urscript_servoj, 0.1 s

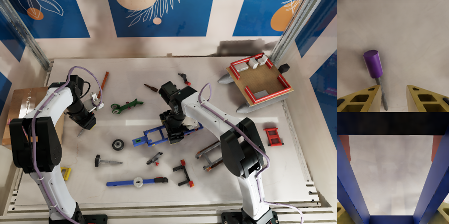R joints 34 125 101 -62 -15 106, 332 -19 57, -10 27 -96, -94 -33 1, 64. L joints 3 120 90 -61 2 40, 385 317 33, -3 -3 -100, -59 -81 4, 24. Camera -37 -10 905, 48 -1 -88, -2 -100 0
servoj([0.6000, 2.1814, 1.7688, -1.0869, -0.2697, 1.8515]) # right
rq_move(80) # right
servoj([0.0439, 2.1027, 1.5692, -1.0666, 0.0283, 0.6929]) # left
rq_move(189) # left

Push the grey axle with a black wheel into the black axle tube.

rq_move(193) # right
servoj([0.0542, 1.9400, 1.4351, -1.0836, 0.1104, 0.9479]) # left
rq_move(77) # left
